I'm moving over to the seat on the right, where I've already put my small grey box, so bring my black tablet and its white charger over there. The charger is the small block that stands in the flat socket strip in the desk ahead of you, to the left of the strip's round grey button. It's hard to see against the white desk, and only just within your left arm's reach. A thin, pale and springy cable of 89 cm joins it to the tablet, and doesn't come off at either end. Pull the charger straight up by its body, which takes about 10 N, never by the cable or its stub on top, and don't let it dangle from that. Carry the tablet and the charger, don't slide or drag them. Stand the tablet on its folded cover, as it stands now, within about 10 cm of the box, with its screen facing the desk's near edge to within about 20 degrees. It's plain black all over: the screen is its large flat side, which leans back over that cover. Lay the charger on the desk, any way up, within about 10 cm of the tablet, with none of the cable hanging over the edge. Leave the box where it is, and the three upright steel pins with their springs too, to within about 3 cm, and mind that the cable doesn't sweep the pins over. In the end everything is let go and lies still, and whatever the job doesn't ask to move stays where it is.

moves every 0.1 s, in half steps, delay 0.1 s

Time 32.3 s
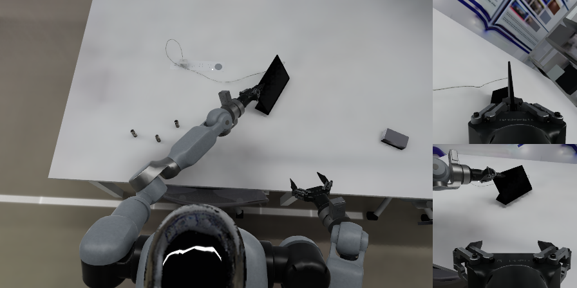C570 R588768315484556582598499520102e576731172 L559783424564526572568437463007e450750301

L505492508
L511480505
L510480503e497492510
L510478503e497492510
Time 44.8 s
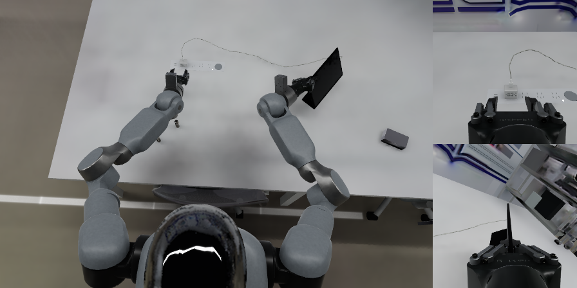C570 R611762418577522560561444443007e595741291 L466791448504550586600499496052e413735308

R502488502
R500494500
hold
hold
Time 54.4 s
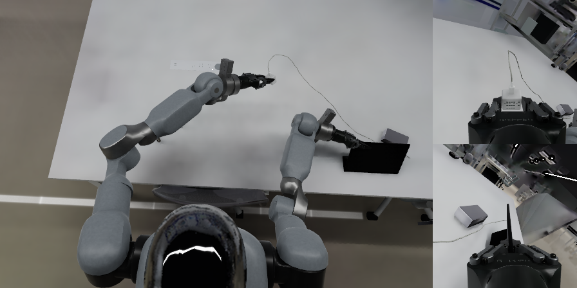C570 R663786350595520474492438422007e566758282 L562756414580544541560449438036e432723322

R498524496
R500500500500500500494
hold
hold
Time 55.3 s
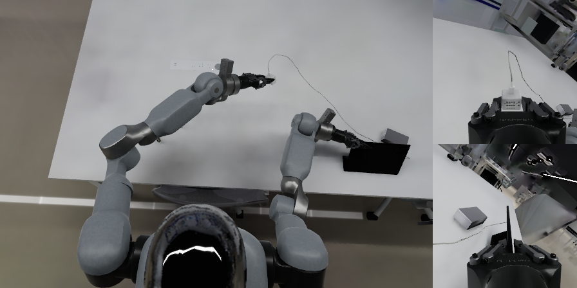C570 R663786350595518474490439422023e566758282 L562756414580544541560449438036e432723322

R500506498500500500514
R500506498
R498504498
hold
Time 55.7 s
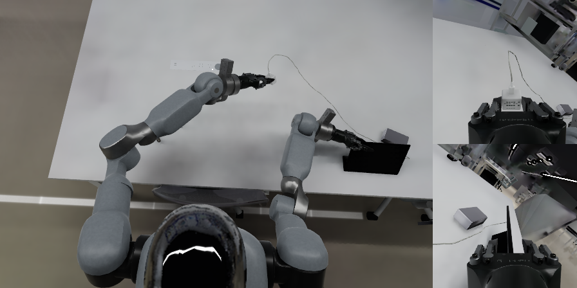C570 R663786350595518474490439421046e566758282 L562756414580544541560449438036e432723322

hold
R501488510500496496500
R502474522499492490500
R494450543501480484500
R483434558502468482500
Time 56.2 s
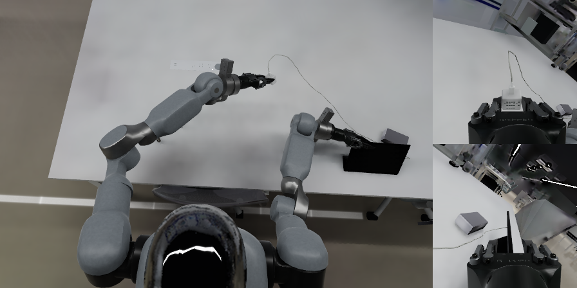C570 R663783353597514479491439421046e567759280 L562756414580544541560449438036e432723322

R460452550509460493500
R445472537512456505500
R436482528513454509500
R436478526515454511500
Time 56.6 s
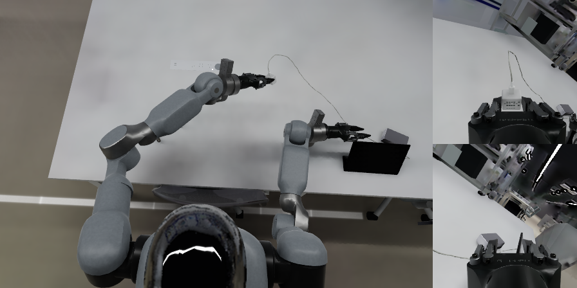C570 R655776363599513509514444418046e569764266 L562756414580544541560449438036e432723322

R436480526515456511500
R436478528513456511500
R434480528513456511500e573488415
R436478526515456511500e583480420
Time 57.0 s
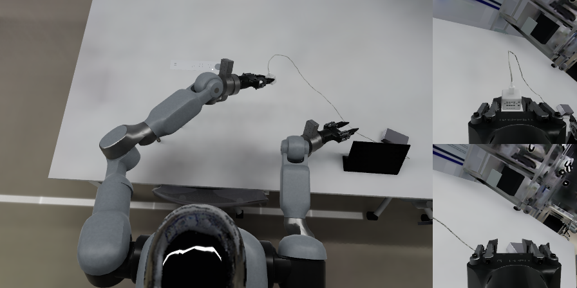C570 R640774369587520545549457424046e577766245 L562756414580544541560449438036e432723322

R436478528513454509500
R434482526513454509500
R436482526513456509500
R436486526511456511500
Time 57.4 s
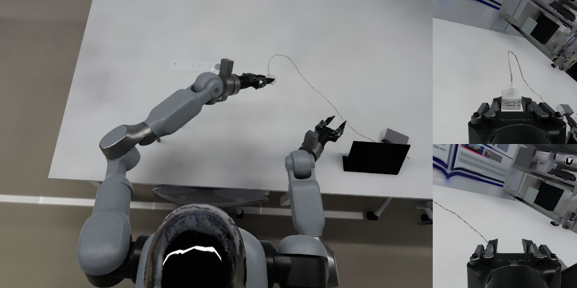C570 R628771374568520570572467439046e590762232 L562756414580544541560449438036e432723322

R438484526511456511500
R442482523513458511500
R442484523513458511500
R442488525511456511500
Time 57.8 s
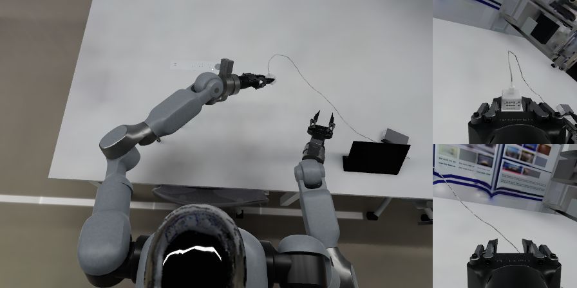C570 R615768379539518590591480465046e600755224 L562756414580544541560449438036e432723322

R446490525511458509500
R450490525511458509500
R446494525511458511500
R450490529513458511500
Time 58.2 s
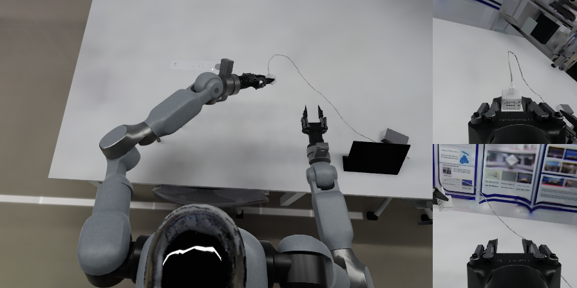C570 R600765385501510600600491500046e608749225 L562756414580544541560449438036e432723322

R446492529511458511500
R449494531511460509500
R447492531511458511500
R447494531511458511500
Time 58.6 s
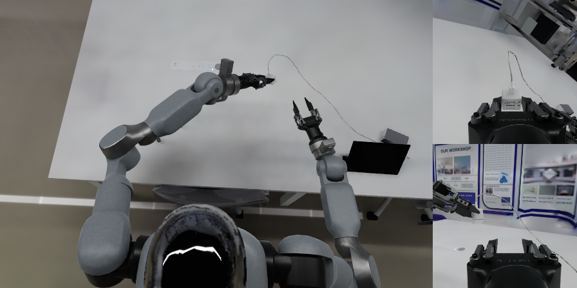C570 R587763390468500595595499532046e611748235 L562756414580544541560449438036e432723322

R453492532511460511500
R451492533511462513500
R461494530509470509500e472512589
R468498527507476507500
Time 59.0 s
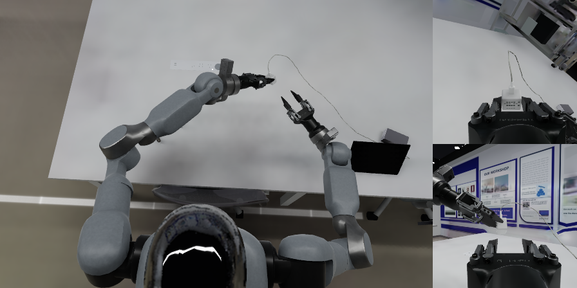C570 R578761395445490583583501556046e610749249 L562756414580544541560449438036e432723322

R482496520505484506500
R491498515502490504500
R497498506
R499500506
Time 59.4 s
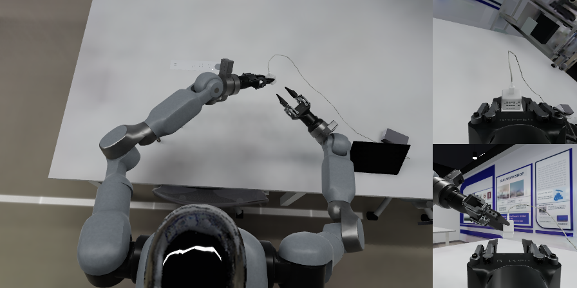C570 R574761398436485575576502565046e606750260 L562756414580544541560449438036e432723322

hold
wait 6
R496498504
R491496509
R480494522
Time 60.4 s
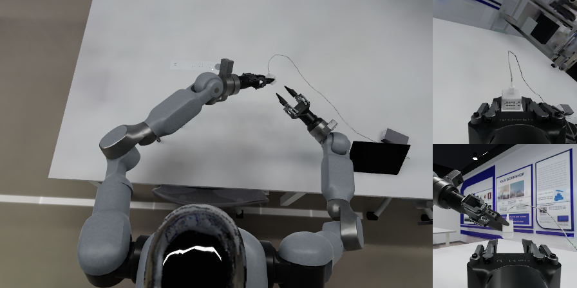C570 R573761399436485575576502565046e606750261 L562756414580544541560449438036e432723322

R471492531
R465488535
R467490535
R473492531
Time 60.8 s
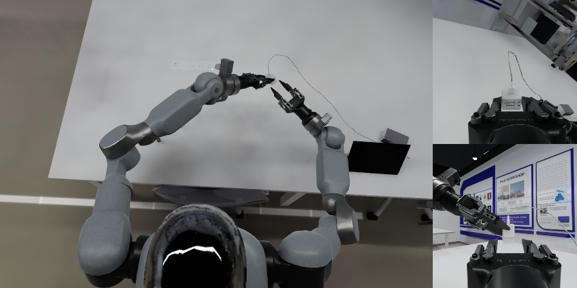C570 R567759405436485575576502565046e603750266 L562756414580544541560449438036e432723322

R478494526
R486498517
R491500511
R496502504
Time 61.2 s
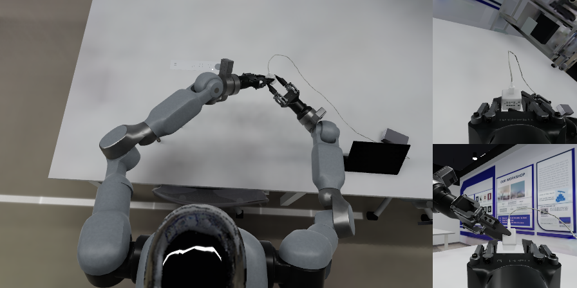C570 R563757409436485575576502565046e601750270 L562756414580544541560449438036e432723322

hold
hold
hold
R500502500500502500460
R500502500500502500460
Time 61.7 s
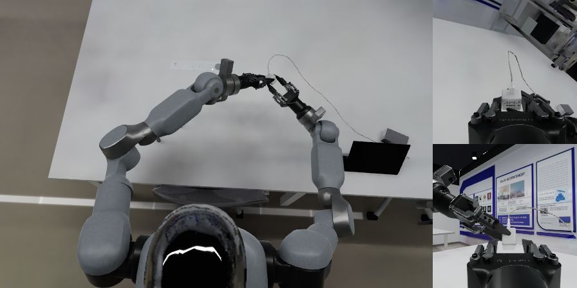C570 R563758410436485575576502565041e601750270 L562756414580544541560449438036e432723322

R500502498500500500465
R504500500500500500476
R504500500500500500476
R502500502500500500476
R502500502
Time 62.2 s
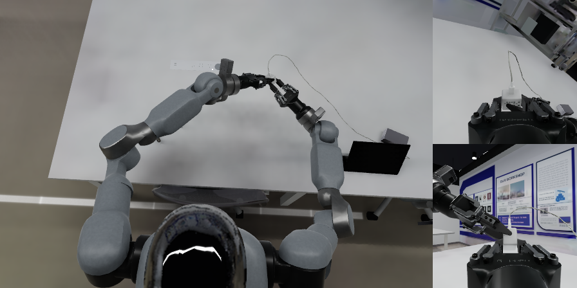C570 R563758410436485575576502565025e600750270 L562756414580544541560449438036e432723322

hold
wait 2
L500500500500500500521
L500500500500500500521
L500500500500500500519
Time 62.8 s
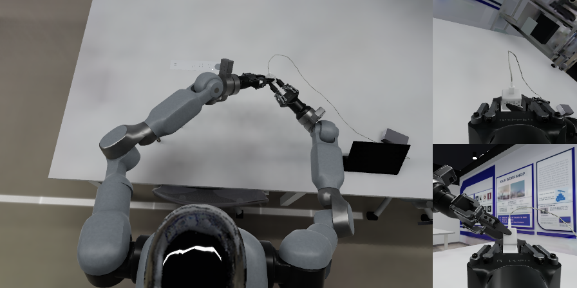C570 R563758410436485575576502565025e600750270 L562756414580544541560449438044e432723322

R498496498 L500500500500500500506
R498496498
R498496498
hold
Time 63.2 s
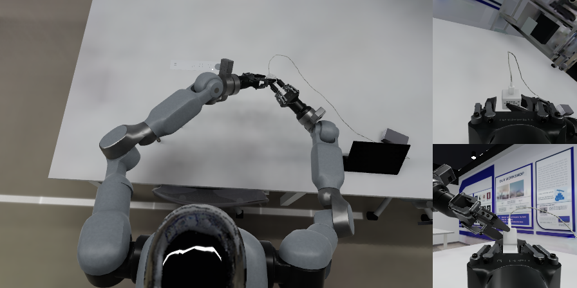C570 R563758410436485575576502565025e600750270 L562756414580544541560449438056e432723322

hold
L485494493
L473486486
R511504487 L440466475
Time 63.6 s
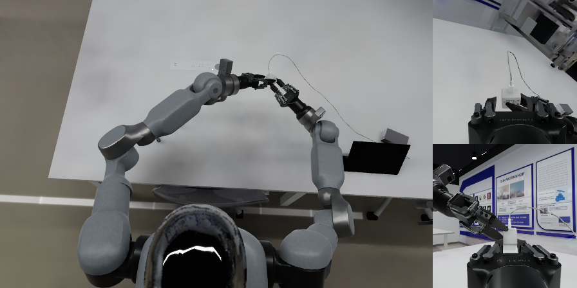C570 R563758410436485575576502565025e601750269 L559754413580544542560449438056e427722321

R522506474 L418448463e398474483
R551520447492508499490 L406432464e390460482
R571528425486516497490 L408428464
R577540415473524494490 L427440467
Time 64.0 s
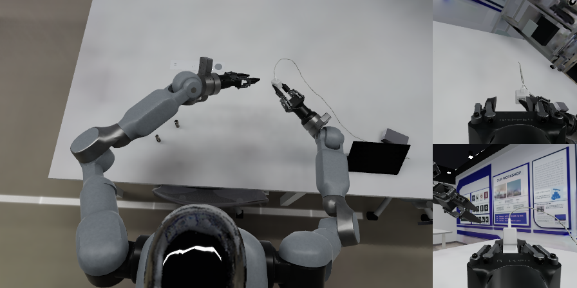C570 R571760403439488578579505562025e605750261 L542745408580544542560449439056e411718318

R569542417467530493490 L438450478
R561538416467530493490 L462466483e453456490
R561538418465530493490 L475478492e464450497
R561538420465530493490e513470396 L491492493
